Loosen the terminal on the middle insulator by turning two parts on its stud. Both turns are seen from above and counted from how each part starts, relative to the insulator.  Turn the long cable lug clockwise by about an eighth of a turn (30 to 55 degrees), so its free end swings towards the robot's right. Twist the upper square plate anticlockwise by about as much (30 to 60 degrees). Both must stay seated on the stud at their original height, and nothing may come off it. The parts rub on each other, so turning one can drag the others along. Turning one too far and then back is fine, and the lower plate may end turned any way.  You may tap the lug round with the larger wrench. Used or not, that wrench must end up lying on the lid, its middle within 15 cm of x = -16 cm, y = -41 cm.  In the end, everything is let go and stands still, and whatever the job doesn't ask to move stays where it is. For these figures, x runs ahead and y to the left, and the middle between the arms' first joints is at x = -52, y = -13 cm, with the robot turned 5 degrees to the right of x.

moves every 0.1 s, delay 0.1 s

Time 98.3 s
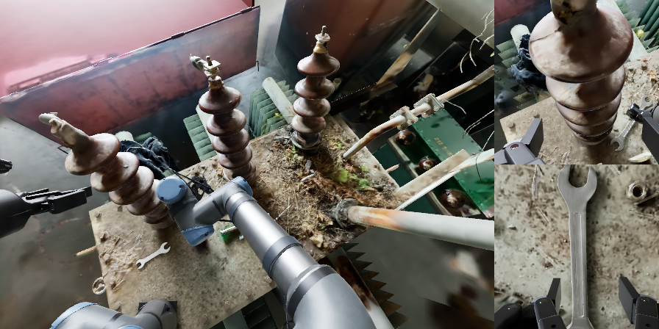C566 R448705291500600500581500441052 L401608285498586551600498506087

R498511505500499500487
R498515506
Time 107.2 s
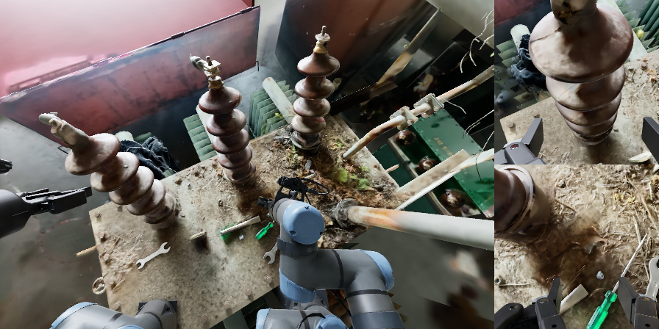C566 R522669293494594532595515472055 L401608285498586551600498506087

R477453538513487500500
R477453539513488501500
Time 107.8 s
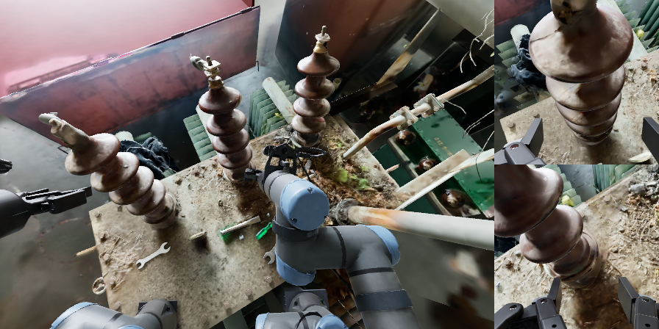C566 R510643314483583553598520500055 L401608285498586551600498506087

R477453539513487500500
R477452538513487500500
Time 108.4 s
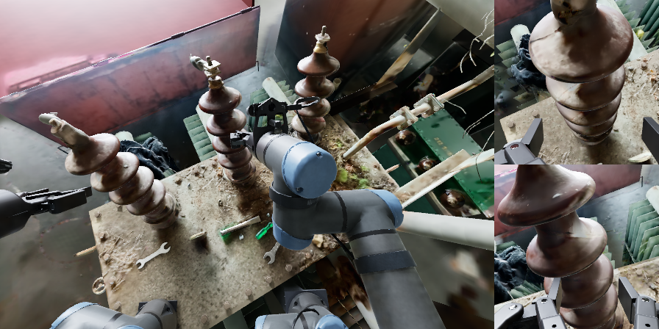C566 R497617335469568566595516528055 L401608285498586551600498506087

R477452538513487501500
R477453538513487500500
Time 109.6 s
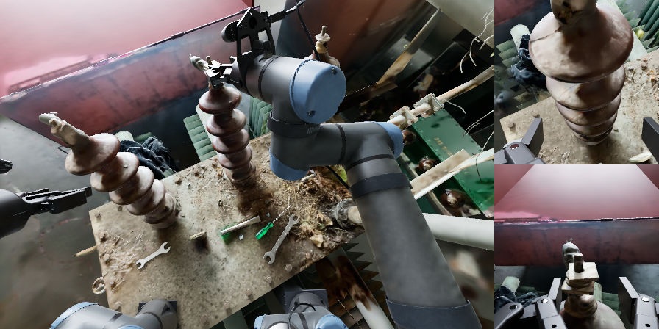C566 R481585361448546572582504557055 L401607285498586551600498506087

hold
R498502502 L503495502
R496503503 L507491504
R495504505500499500500 L510487506
R495503505 L509489505
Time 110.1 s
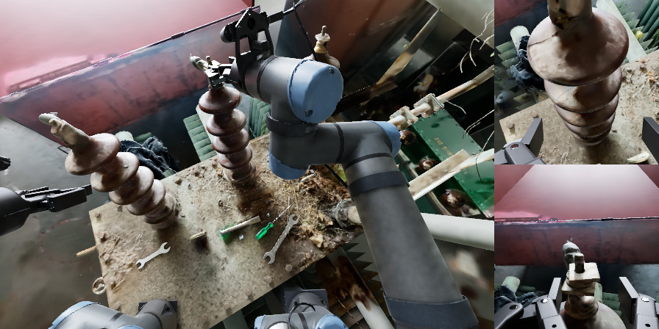C566 R480586362448546572582504557055 L402606286498586551600498506087

R496503505501498500492 L509488505
R496503504501499500492 L509488505
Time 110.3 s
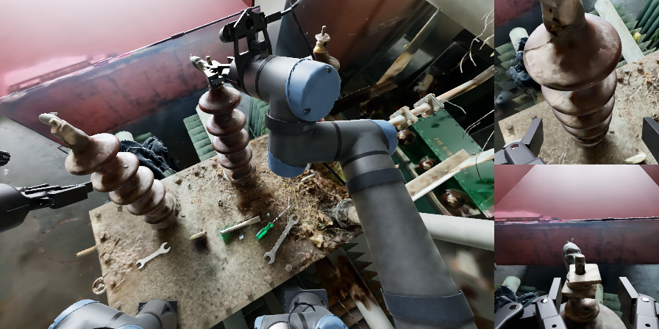C566 R480587363447546571581504558055 L404603287498586551600498506087

R496503504500499500492 L509487506
R496504504 L509488506
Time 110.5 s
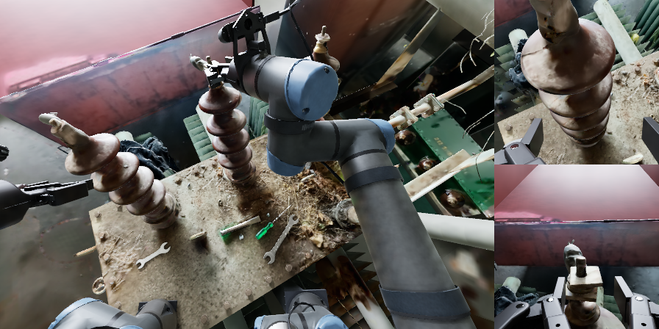C566 R479587363446545571581503559047 L406601288498586551600498506087

R496503504500499500500 L509488506
R497503503 L508490504
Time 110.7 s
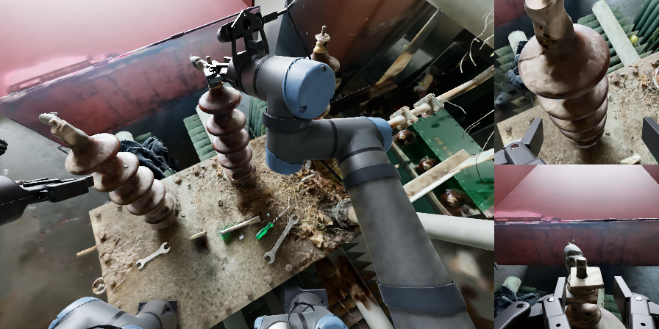C566 R478588364446546571581504559046 L407599289498586551600498506087

R497502503 L507490504
R498502502 L507491504
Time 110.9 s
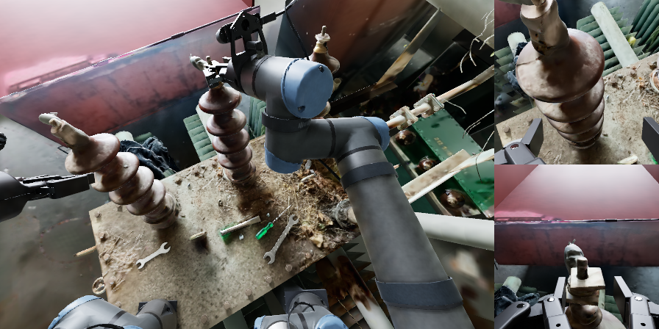C566 R478588365446546571580503559046 L409597289498586551600498506087

R497502502 L507490505
R498502502 L507491504
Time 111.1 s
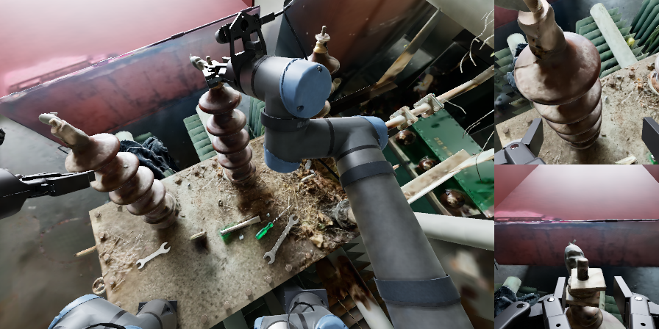C566 R477589365446546571580503559046 L410595290498586551600498506087

R497502503 L506491504
R498501502 L506493503
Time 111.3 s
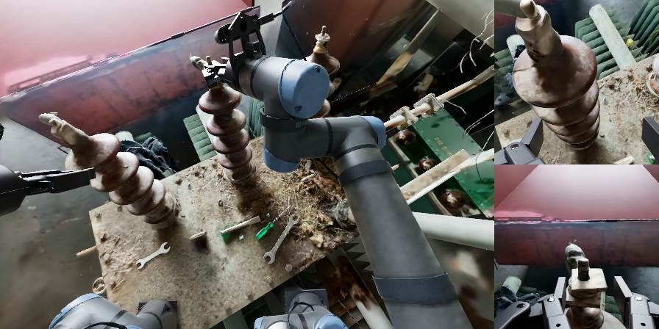C566 R477589365446546571580503559046 L411594291498586551600498506087

R498501502 L505494503
L504494503
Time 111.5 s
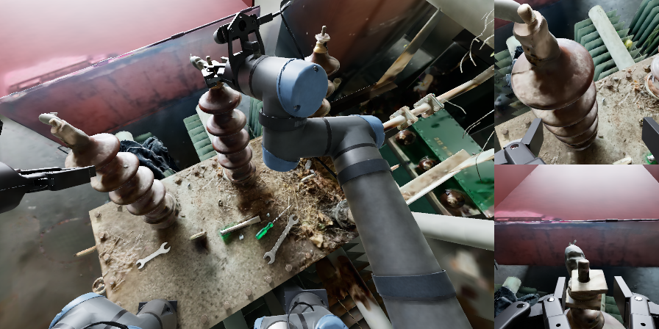C566 R476589366446546571580503559046 L412592291498586551600498506087

R499501501 L504494503
R499500501 L504495502
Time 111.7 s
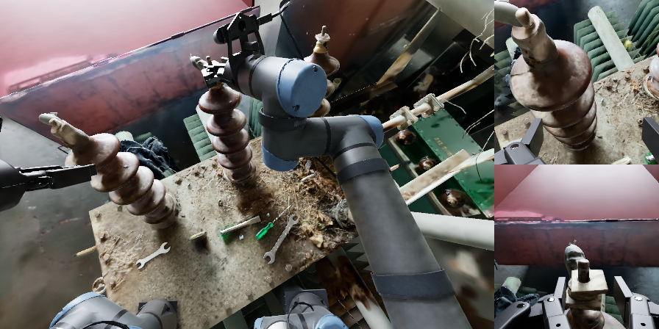C566 R476590366446546571580503559046 L413591292498586551600498506087

R499501501 L504496502
R500500501500496501492 L502497502
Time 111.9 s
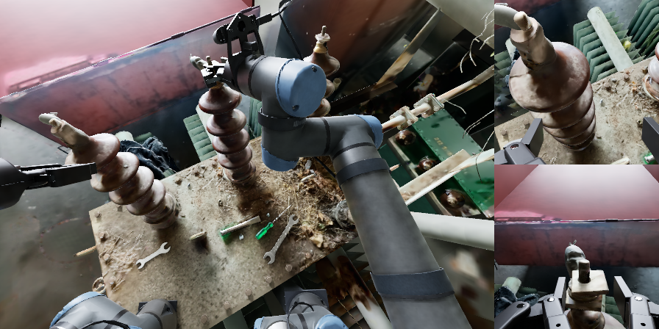C566 R476590366446546571580503559046 L413591292498586551600498506087

R500500501499492502492
R501501502498486503492
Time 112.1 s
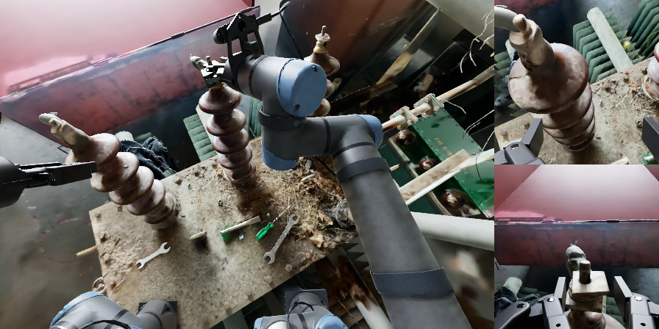C566 R476590366444545569579504562043 L414590293498586551600498506087

R501501502497484504500
R502501502497482505500
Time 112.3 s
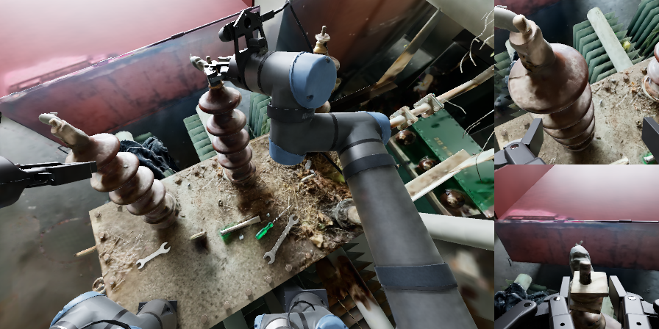C566 R476590366437545563573506568038 L414590293498586551600498506087

R502501502497482505500
R502501502498488503500
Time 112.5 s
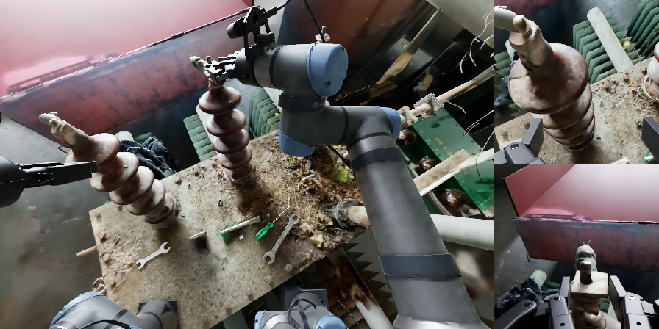C566 R476590367428544554564510576038 L414590293498586551600498506087

R502501502498489503500
R502501502498489503500
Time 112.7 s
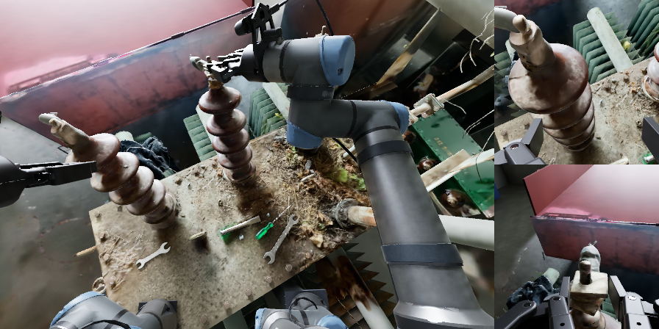C566 R476590367423543548557512581039 L414590293498586551600498506087

R502500502498488504500
R501501502498489503500
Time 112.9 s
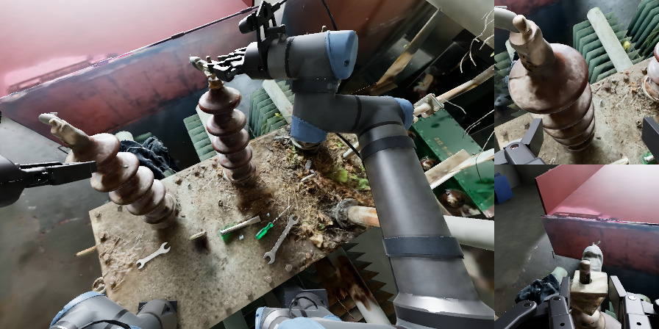C566 R476590367419542541551515585039 L414590293498586551600498506087

R501501502498488503500
R501501502498488503500
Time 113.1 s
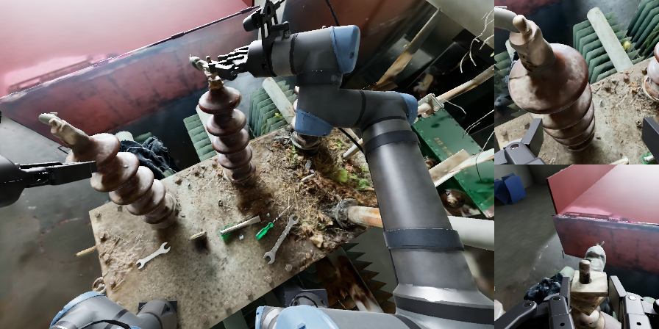C566 R476590367416541535544517588039 L414590293498586551600498506087

R501501502498488504500
R500501502498487504500
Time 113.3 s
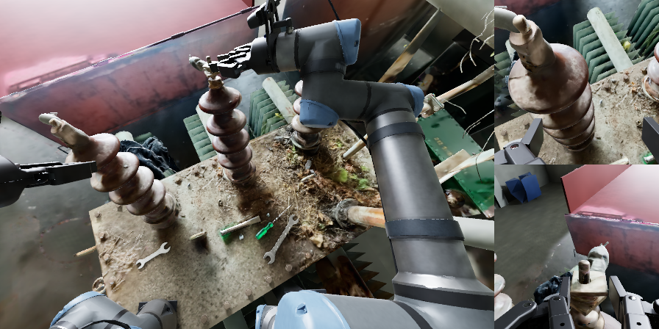C566 R476590368412539527537519591039 L414590293498586551600498506087

R500500502499487503500
R500501502499487503500
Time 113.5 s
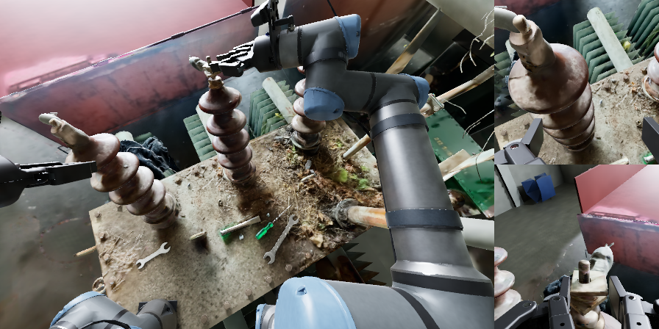C566 R476590368409538519528521594039 L414590293498586551600498506087

R501501502498488503500
R501500502498488504500
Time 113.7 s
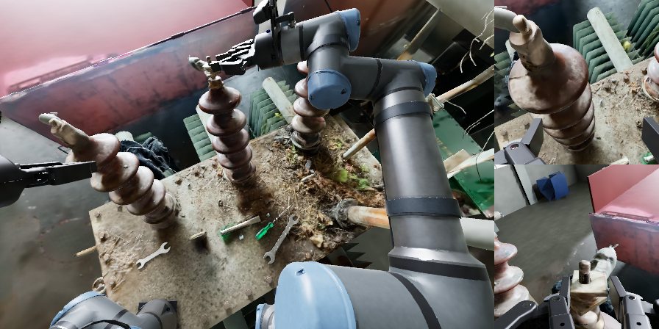C566 R476590368407536511520522595039 L414590293498586551600498506087

R501500501499493502500
hold
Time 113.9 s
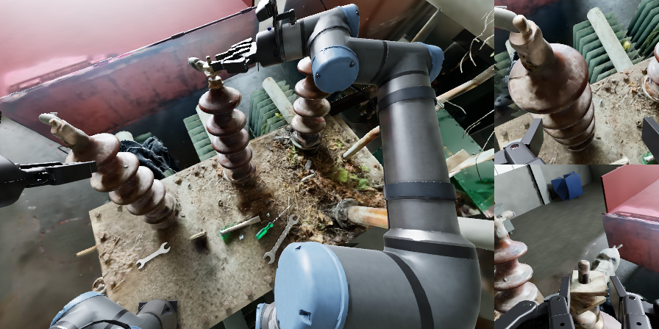C566 R476590368406534504513524596039 L414590293498586551600498506087

hold
hold
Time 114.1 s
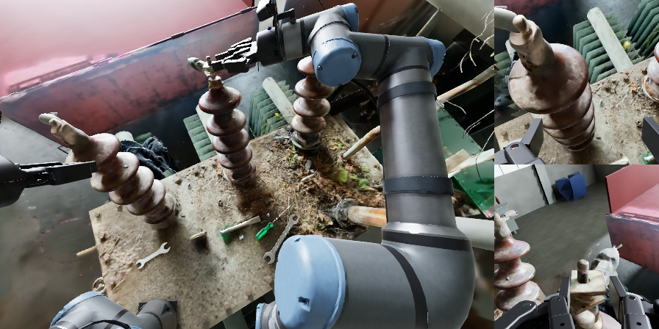C566 R476590369406534503512524596039 L414590293498586551600498506087

hold
L503499505
L510495522501501500500
L520491546502503500500
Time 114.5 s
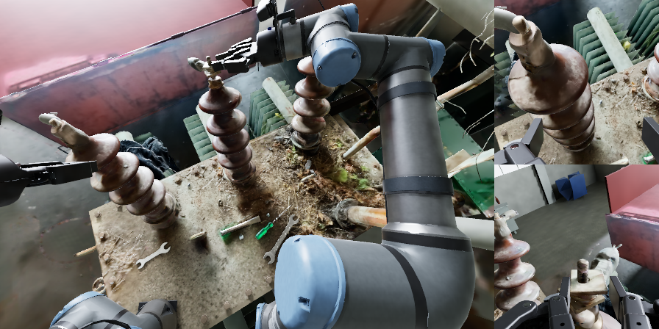C566 R476590369406534503512524596039 L414590294498586551600498506087

L530490571503505500500
L537493589503506500500
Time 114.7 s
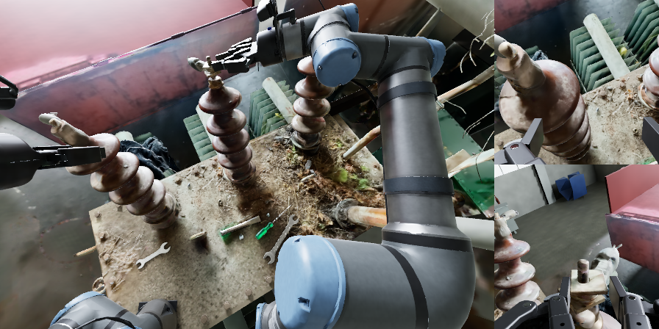C566 R476590369406534503512524596039 L418588303499585552600498504087

L540500603503506500500
L540509610503507500500
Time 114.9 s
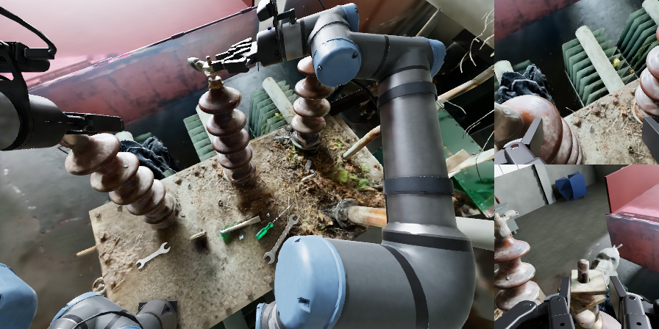C566 R476590369406534503512524596039 L425587320501584554600498500087

L538519609503507501500
L534525602504506501500
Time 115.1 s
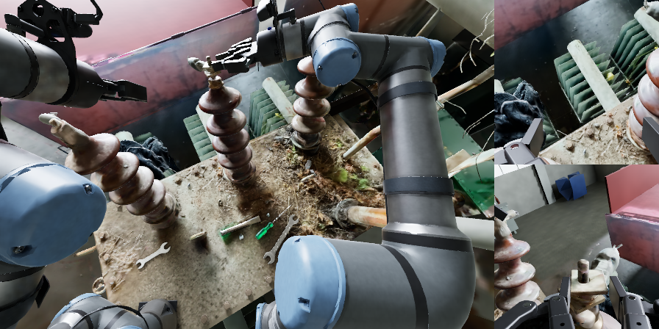C566 R476590369406534503512524596039 L432589341504583555600499496087

L528528588504505501500
L520526569503504500500
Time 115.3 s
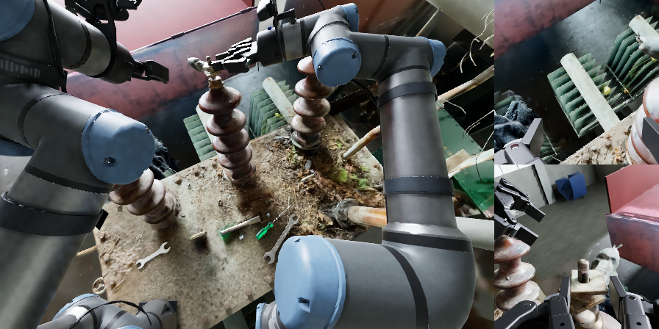C566 R476590369406534503512524596039 L438593359505582557600499492087

L512519543501503500500
L505508519
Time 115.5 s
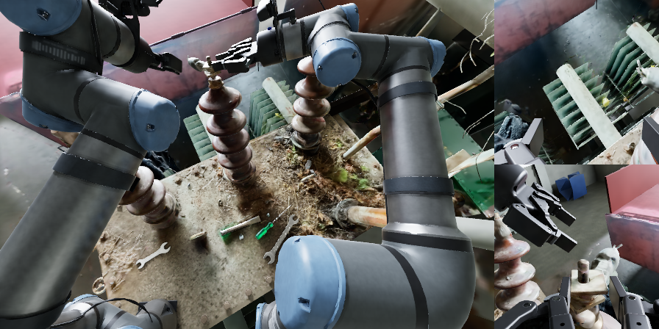C566 R476590369406534503512524596039 L442598371506581558599500490087

L501502505
hold
